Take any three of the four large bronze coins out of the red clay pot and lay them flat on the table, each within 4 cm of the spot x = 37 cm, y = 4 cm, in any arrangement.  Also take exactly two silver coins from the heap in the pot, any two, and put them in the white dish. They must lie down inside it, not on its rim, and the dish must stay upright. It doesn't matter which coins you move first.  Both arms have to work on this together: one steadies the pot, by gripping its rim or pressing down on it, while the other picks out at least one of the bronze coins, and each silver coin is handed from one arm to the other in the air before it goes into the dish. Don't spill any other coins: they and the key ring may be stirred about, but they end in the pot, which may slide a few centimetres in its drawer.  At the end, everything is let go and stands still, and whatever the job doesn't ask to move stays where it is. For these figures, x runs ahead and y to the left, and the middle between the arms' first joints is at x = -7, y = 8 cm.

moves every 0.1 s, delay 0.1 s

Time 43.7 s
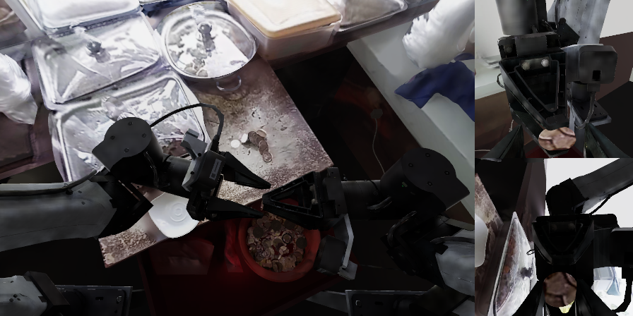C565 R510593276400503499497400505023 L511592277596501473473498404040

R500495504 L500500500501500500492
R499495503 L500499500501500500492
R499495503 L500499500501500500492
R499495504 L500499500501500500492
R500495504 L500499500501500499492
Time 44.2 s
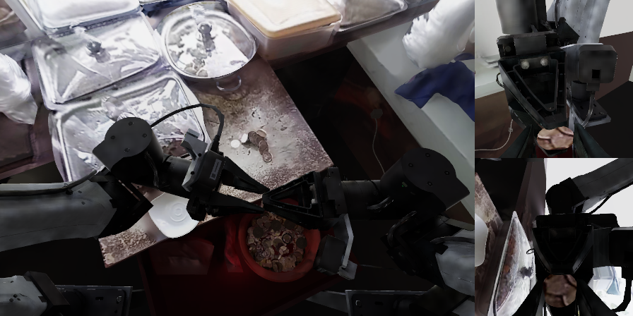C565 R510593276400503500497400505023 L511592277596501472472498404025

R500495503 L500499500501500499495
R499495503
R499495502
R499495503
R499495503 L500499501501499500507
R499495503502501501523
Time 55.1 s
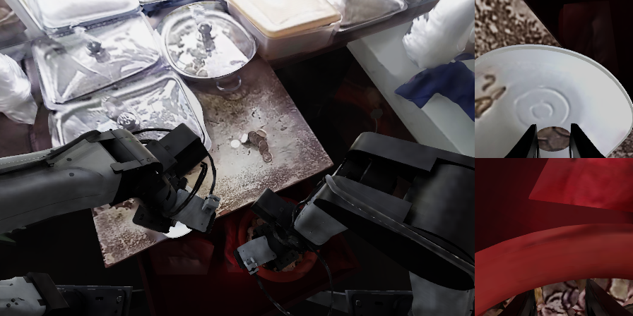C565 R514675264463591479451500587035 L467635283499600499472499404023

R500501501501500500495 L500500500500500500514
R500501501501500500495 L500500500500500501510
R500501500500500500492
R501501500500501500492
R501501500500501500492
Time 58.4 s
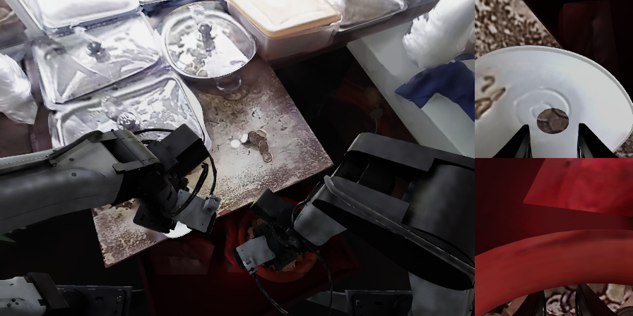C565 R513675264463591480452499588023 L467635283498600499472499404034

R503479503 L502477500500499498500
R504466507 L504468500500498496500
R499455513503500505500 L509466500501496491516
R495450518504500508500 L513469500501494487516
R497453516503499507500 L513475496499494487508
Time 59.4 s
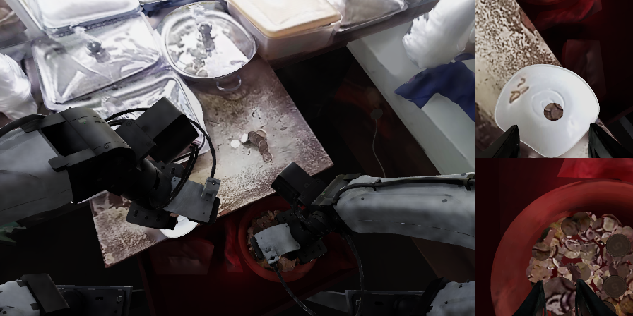C565 R525652265469592474458511590023 L474618281519598499483503402049

R484462515486514510500 L518483489493485478500
R482460516485516511500 L517484486492485477500
R481460516485518511500 L517485485491485477500
R482461515484519510500 L516486484490485477500
R483460515483520510500 L516486484490485478500
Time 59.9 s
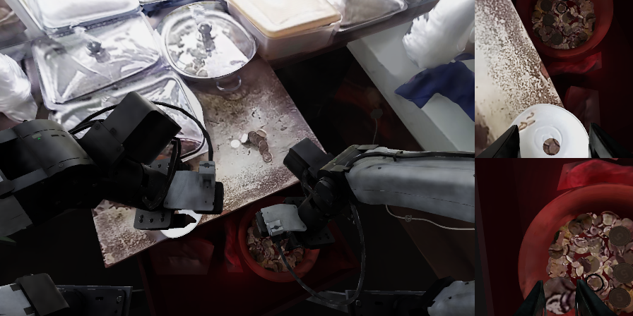C565 R526642267462584461477532592023 L483610280547588504501504400049

R483460516483520510500 L517486484490486478500
R484462515483520509500 L517486483489486478500
R484463515483520509500 L517487481489487479500
R486463515482521508500 L516488481488487479500
R487464516482521508500 L515489482488487480500
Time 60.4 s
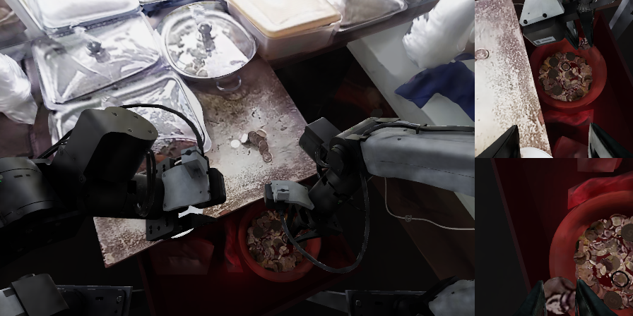C565 R526631269450573453499554584023 L492601278572569512519498402049

R487464517482521508500 L514491484488487480500
R487464517482521508500 L513492485488486481500
R488464517482521508500 L512493488488485482500
R489464517482521507500 L511494491489484482500
R489464518482521507500 L511494493490483482500
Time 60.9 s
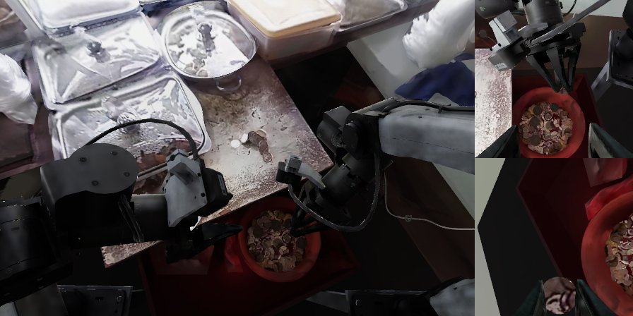C565 R526621271438560450518573565023 L501592272588544519529483406049

R490464518482522507500 L510496495490483483500
R490464519482522507500 L509498499490482483500
R491463519482522506500 L508500504490482483500
R491461520483522506500 L508508509490481484500
R492460520483522507500 L507515513490481486500
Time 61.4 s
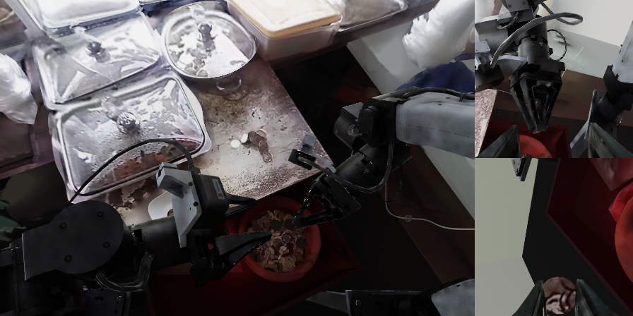C565 R526612274426547452532588536023 L510584269594516531534466412049

R493458520484522507500 L506519515491483488500
R494457520485522507500 L504519516492484488500
R494456520485522506500 L500519513493487492500
R495456519484522506500 L497520510494489496500
R493459516483522506500 L494516507496492499500
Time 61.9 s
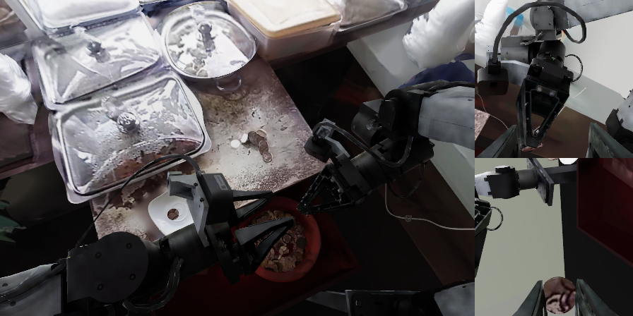C565 R527603277415536462537593505023 L515585273589500545540453421049

R492461514482522506500 L493514504498495501500
R489466508481521506500 L493512502498497502500
R489471502478520505500 L494511501
R490474498477516505500 L494511500
R491476494475513505500 L494511500
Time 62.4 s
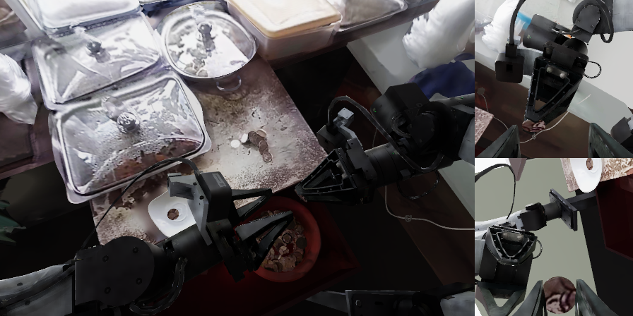C565 R524595281407531481534593485023 L514586274588500548542451424049

R490479493476510505500 L494511500
R491480492477509504500 L494511500
R493481492480507504500 L494511500
R494483492483505504500 L494511500
R494485493485504504500 L494511500
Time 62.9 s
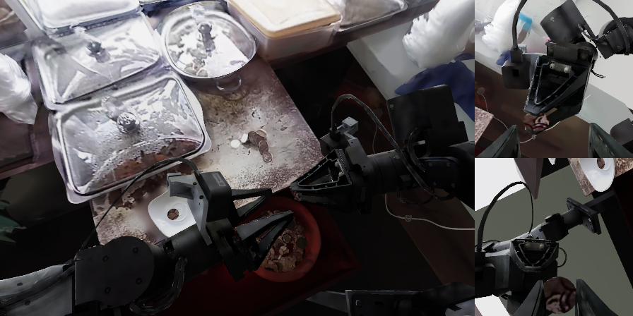C565 R522593280404526489528589465023 L514586274588500548542450424049

R495486493489502503500 L494511500
R497488494492501502500 L495509500
R497489496497499503500 L497504500
R498490497500499503500 L498501500
R498490497501498503500
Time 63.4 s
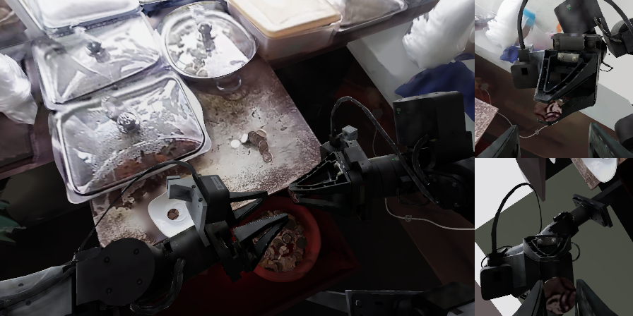C565 R521592279404524490526585454023 L513588274587503548543451424049

R498490497502498503500
R498489497503498503500
R498489497503498503500
R498489497503498503500
R498489497503498503500
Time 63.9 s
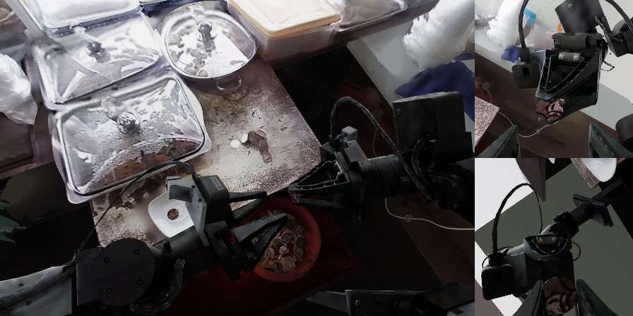C565 R521592279404524490526584453023 L513589274587503549544451425049

R498489497503498503500
R498490498503498503500
R498492499502498503500
R498494500501499502500
R499494499
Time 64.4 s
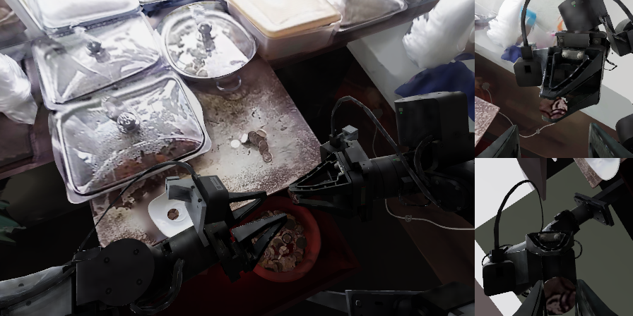C565 R521591279403524490526585455023 L513589274587503549544451425049

R499495499
R499495499
R499496499
R499496499
R499496500
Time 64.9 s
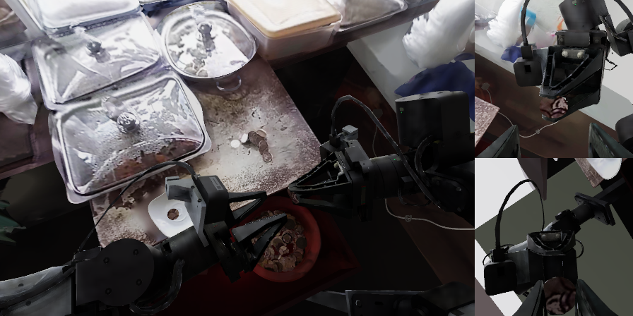C565 R521590279403524490526585454023 L513589274587503549544451424049

R499496500
R499496500
R499496500
R499496500
R499496499
R500498500 L506497504501500499500
R500500500500500500500 L511494507
R500501500 L512497507
L516496508
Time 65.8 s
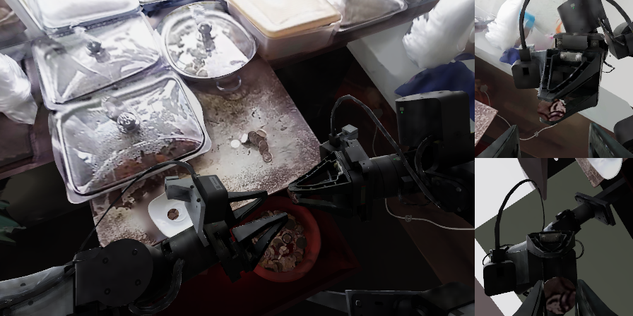C565 R521590279403524490526585455023 L514589274587502549543451424049

L517493509
L516493510
L515493510
L514493510
L513494509
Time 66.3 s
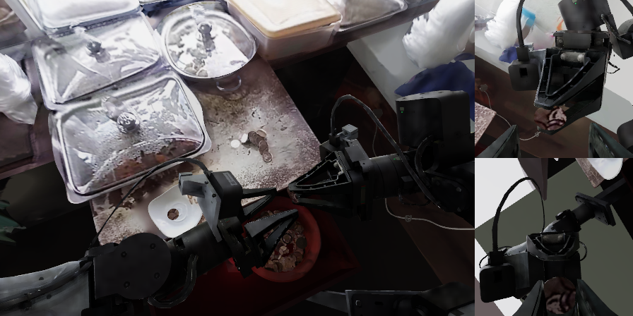C565 R521590279403524490525585455023 L517589276587503549544451425049

L511496507
L509499506
L508499506
L507499505
L507498505
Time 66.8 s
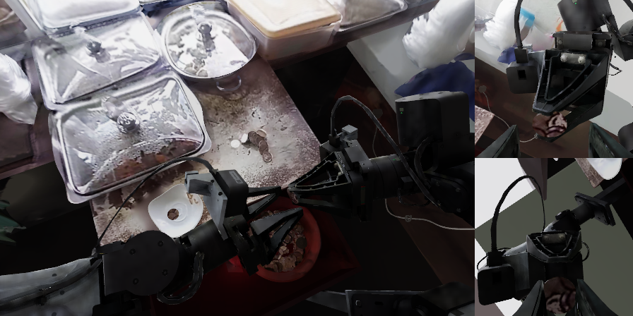C565 R521590279403524490526585455023 L518589276587502549543451424049

L507497505
L507498505
L506497505
L506497505
L506497505
L506497505
L506497505
L506497505
L504498503
L502499501
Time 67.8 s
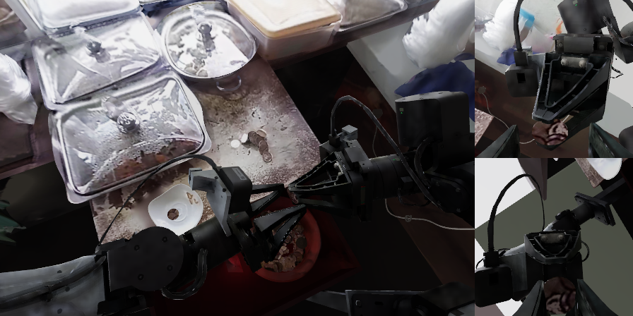C565 R521590279403524490526585455023 L520589277587501549543451424049

L502499501
L502499501
L502499501
L501499501
L501498501
L501498501
L501499501
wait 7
L501500502
L502500504
L502501503
L501501500
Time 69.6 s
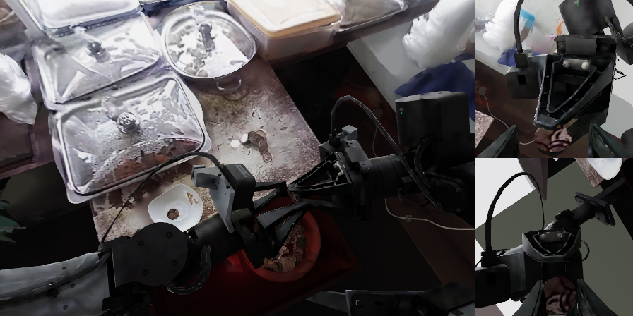C565 R521590279403524490526585455023 L521589278587501549543451424049

hold
hold
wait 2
L500501499499500501495
L500501499499500501495
L500501499500500501492
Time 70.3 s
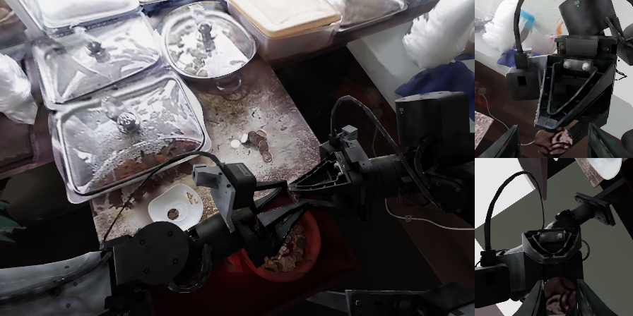C565 R521590279403524490526585455023 L521589278587501549543451424045

L500500499500500501492
L500500499499500501492
L500500499499500501492
L500499499500500500492
L500498499500500499492
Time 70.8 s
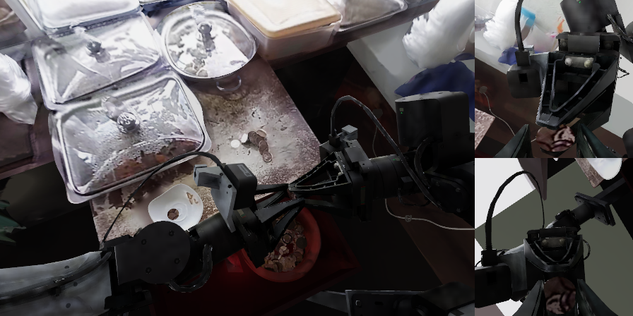C565 R521590279403524490526585455023 L521590278587502549544451424030

L500498499500500500492
L500498499500500500493
L499499500500500500495
hold
hold
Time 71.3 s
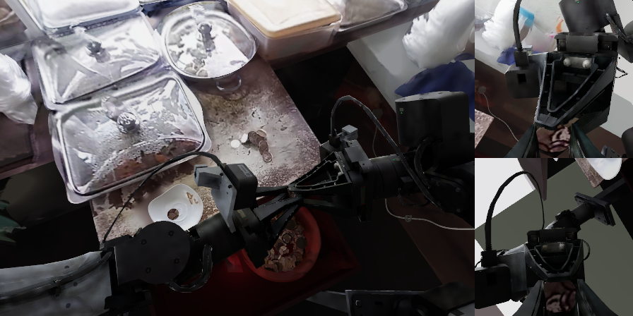C565 R521590279403524490526585455023 L521589278588502548543451424024

L499499500500500500506
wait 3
R500499500500500500523
R500499500500500500523
R500500500500500500512
hold
hold
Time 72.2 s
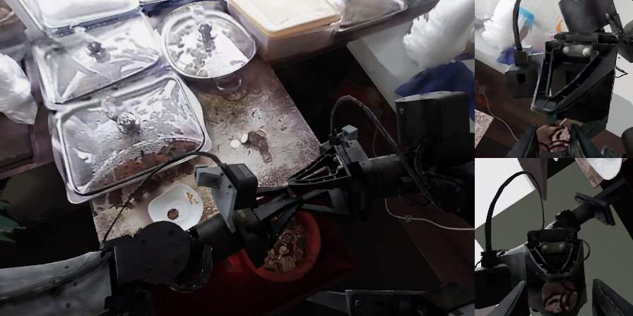C565 R521590279403524490526585455045 L521590278588502548543452424024

hold
R504500502 L496499498
R508500504 L492499496
R512502508503500498500 L484503494498500503500
R514501514510500497500 L476508492496499506500
R511505514518499493495 L472513495493499511500
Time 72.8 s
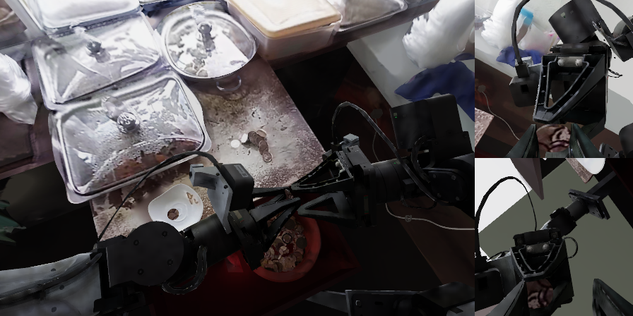C565 R524594278404526487529579446046 L517588277588505547544452424024

R508512513524498489495 L473518499491499514500
R505519510525499485500 L474520503489499516500
R504525508524500481500 L476518503488499516500
R504528505523500479500 L481512503488500515500
R504534500520501478500 L485502505489500513500
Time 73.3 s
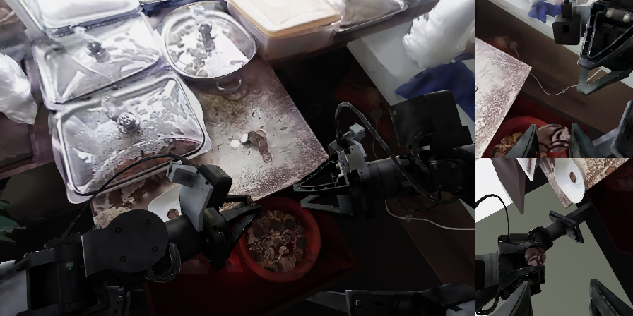C565 R525600280410543494543585469041 L504600278579539546560458432024

R505536501519502477500 L486501505489501513500
R506536502518503477500 L486504505488501514500
R507535504518504476500 L486505504489501514500
R508535505518505476500 L486506504490501515500
R509535506518506476500 L486510505490502517500
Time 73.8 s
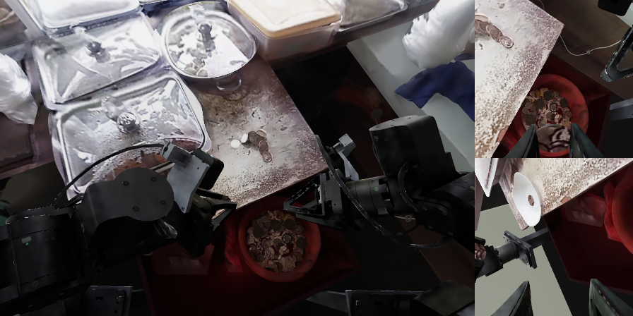C565 R524613277424565505564576491041 L495604280565566538572464441024

R510535507518507477500 L486514506489502518500
R511534508518507477500 L486514507489502518500
R512533509518508477500 L485514507490502518500
R512531510519508477500 L485514507490502519500
R512532511519508477500 L484515507490502519500
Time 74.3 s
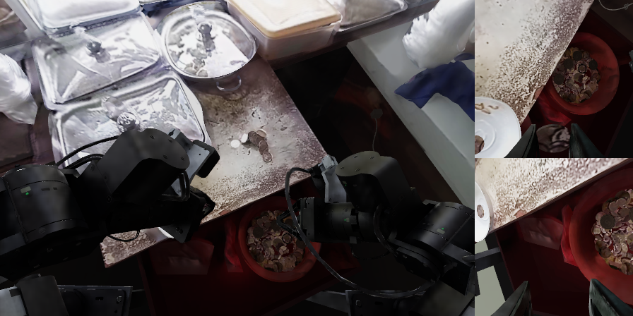C565 R523626275442579520581558508041 L485610281542588524581476446024

R513533511519509476500 L484516508490502519500
R514532511519509476500 L483517509490502519500
R515530511521509477500 L483517509490502520500
R515528512522509477500 L482518509490502520500
R516527512522509477500 L484521509492502518500
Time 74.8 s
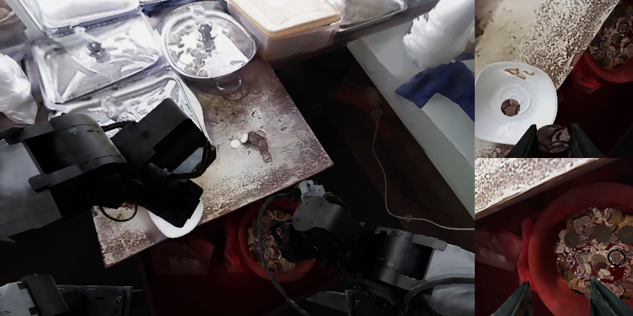C565 R523640274464585538593531519041 L477616283516599506585490448024

R515525513523510478500 L484524510494502517500
R514526515522509481500 L488527508496501513500
R513526517521509483500 L491530507498501510500
R511529520517508487500 L493526504499501507500
R507529521514507491500 L493524502500501506500
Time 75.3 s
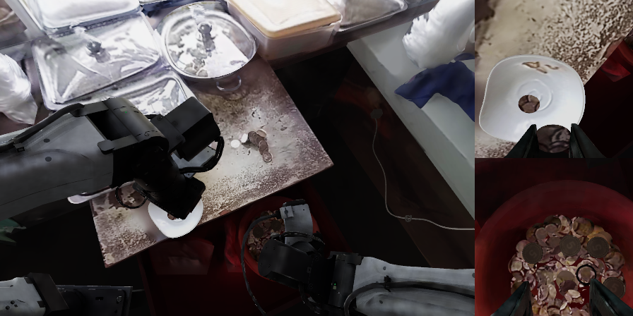C565 R526655275486582555598504519041 L474623285504600500585497448024

R504519519511505495500 L491521498499500506500
R502516517508504497500 L490518498499500506500
R498514518507503499500 L491516498499500506500
R500516516506503497500 L491515498499500506500
R502512515505503497500 L492514498498500505500
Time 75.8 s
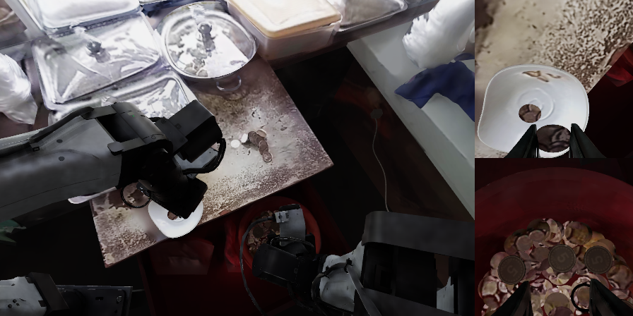C565 R526666278489580559598501518041 L474625286503600500585497447024

R500508515505502498500 L492514497498500505500
R500506515505502498500 L492514497498500505500
R500506513505502498500 L492514497499499505500
R500506512505502498500 L492514497499499505500
R500505512504502498500 L492514497498499505500
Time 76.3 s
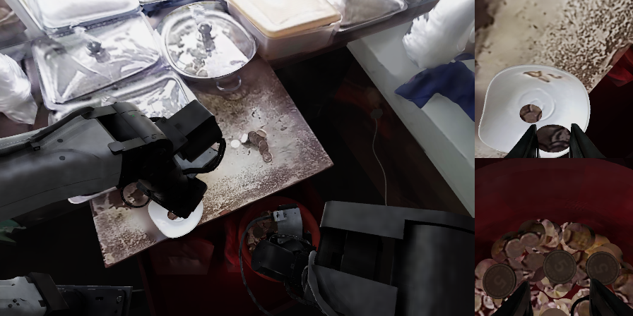C565 R526670279489579560598500517041 L474625286503600500585497447024

R501505512504502498500 L492513497498500505500
R500505512504502498500 L493513498499500505500
R500503510504502498500 L493513497499499505500
R500501510504502499500 L493513497499499505500
R500498510504502499500 L492513497499499505500
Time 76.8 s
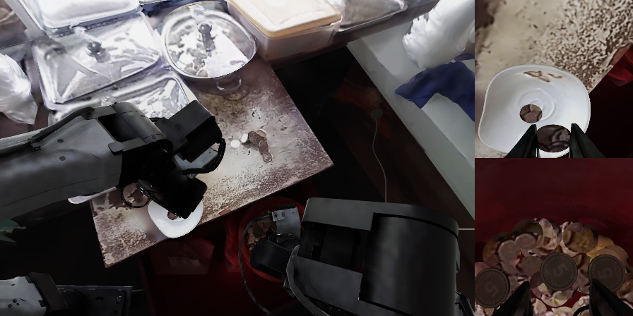C565 R526673280489579560598500517041 L474625286503600500585497447024

R501498509504502498500 L492513497499500505500
R501498509504502498500 L493513497499500505500
R501498509504502498500 L493513497499499505500
R501498509504502498500 L492513497499499505500
R501498509504502498500 L492513497499499505500
R501498509504502498500 L493513497499500505500
R503499507503502498500 L492513497499500505500
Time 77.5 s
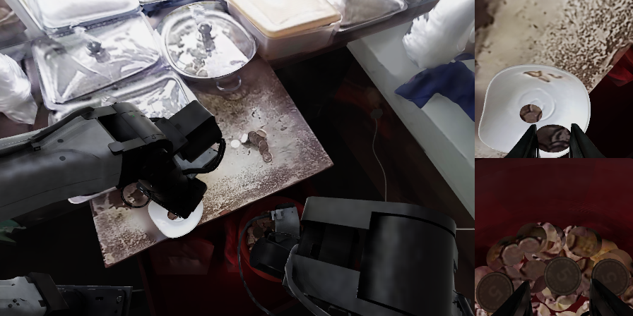C565 R525672281489578561599500517041 L474625286503600500585497447024

R504499505502502498500 L492513497499499505500
R503500503 L493513497499499505500
R502500502 L493513497499499505500
L493513497499500505500
L493513497499500505500
L493513497499500505500
L492513497499499505500
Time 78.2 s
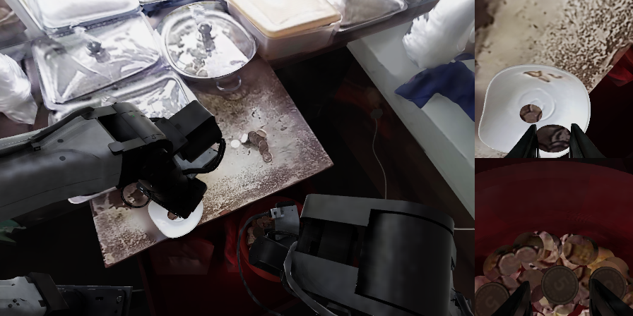C565 R526672283491577563599498516041 L474625286503600500585497447024

L492513497499499505500
L494511498499499505500
L495510499499500504500
L496509498499500503500
L496508498499500503500
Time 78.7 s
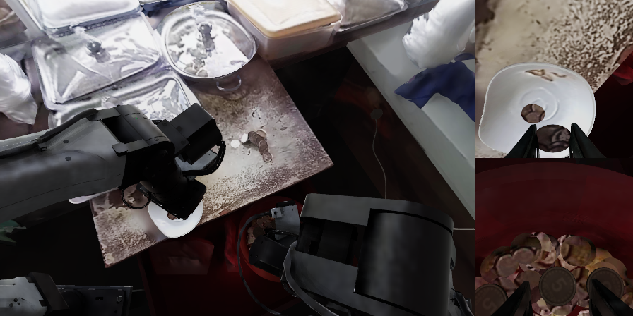C565 R526672283492577563599498515041 L473626285501600500585499447024

L496508499499499503500
L496508499499499503500
L496508499499499503500
R499502501 L496512499499500503500
R498503502 L495516499
R498503502 L494517499499500503500
R498502501 L494515499
R498501501 L494514499
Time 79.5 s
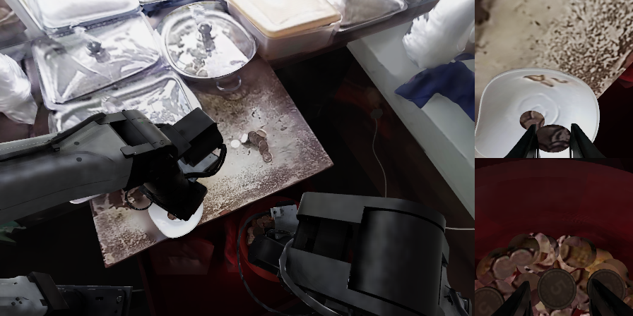C565 R526673283493578563599497515041 L473630286501600499585499447024

R498501501 L494514499
R497500501 L494513498
R496499501 L495512499
R496499501 L495511499
R496499501 L495509498
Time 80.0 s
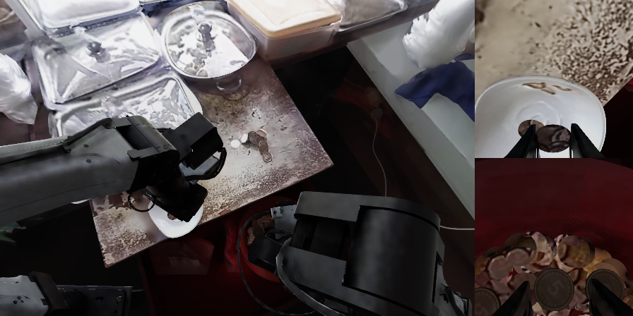C565 R527674283493578563599497515041 L473633286501600499585499447024

R496499501 L495507498
R496499501 L495506499
R497499501 L495506499
R497499501 L495506499
R497499500 L495506499
R497499500 L495506499
R497499500 L495506499
R497499500 L496505499
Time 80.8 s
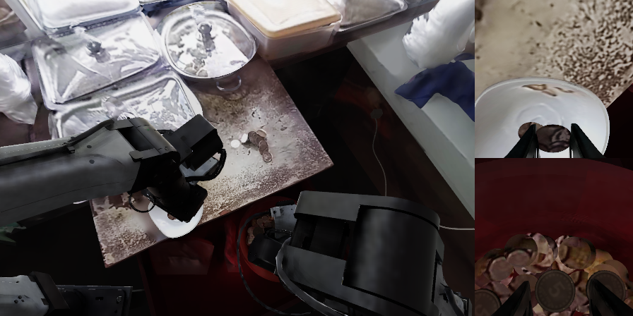C565 R527674283493578563599497515041 L472634285500600499585500447024

R497499500 L498503499
R497499500
R498499500
hold
hold
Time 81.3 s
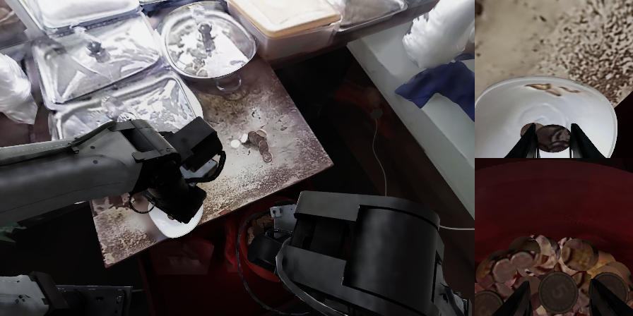C565 R526674284492577563599497515041 L471635285499600499585501447024

hold
R499503500 L500500500500500500514
R499506501 L500500500500500500510
R500508501
R499506501
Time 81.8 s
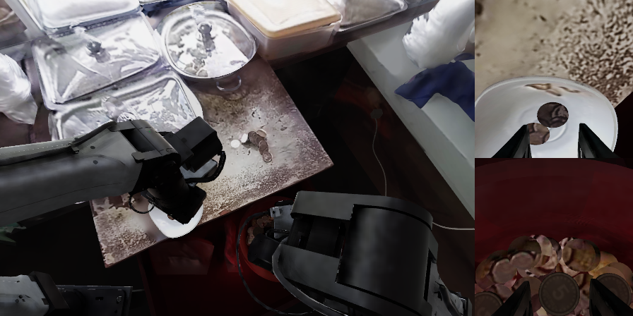C565 R526675284492577563599497515041 L471635285499600499585501447034

R498503501
R499502500
R499502500
R499502500499499500495
R499502499499499500495
R500502499499500500492
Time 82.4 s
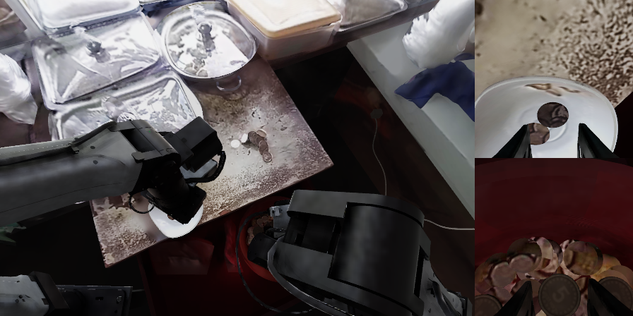C565 R526675284492577564599498515037 L471635285499600499585501447034

R500502499499500500492
R500502499499500500492
R500502499499500500494
R500502499499500500495
R500502499
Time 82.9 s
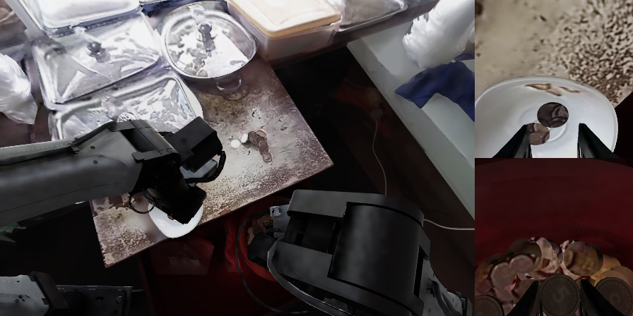C565 R526675284492577564599498515028 L471635285499600499585501447034

R500502499
R500502499499500500506
R500502499
R500502499
R500502498
R500502498
R500502498
R500502498
R500502498
R500502498
R500497498
R500493498
R500481495 L500493500
R500468492 L500487500
R496450490501500505500 L502476496502501499500
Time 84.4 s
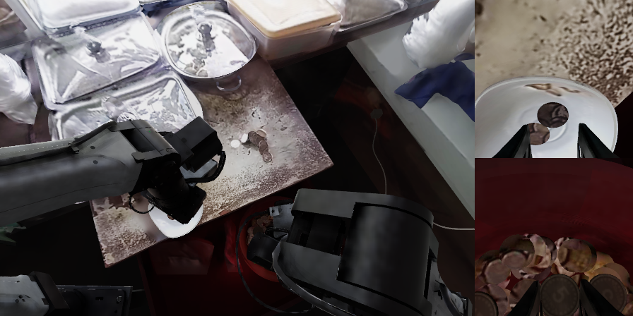C565 R527673283496579562599493515028 L471635285498600498585501447034

R494439486503500506500 L506464494504502497500
R492439492503500507500 L513461488509505493495
R490443501504501508500 L519463481513508491495
R493451507504501507500 L517471475512508492492
R491455515504500506500 L511485470510507495492
